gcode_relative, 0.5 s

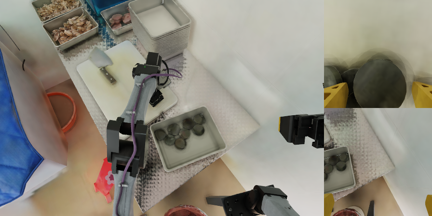R 176 -279 357, 63 -14 -76, -15 -99 5, 93. L 502 48 43, 25 2 -97, -84 -48 -23, 63. Camera 93 85 750, 43 -10 -90, -22 -97 0

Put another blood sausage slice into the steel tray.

T2 G91 G1 X-0.6 Y-0.6 Z0.3 A-0.3 B0.6 C0.1 S45.7
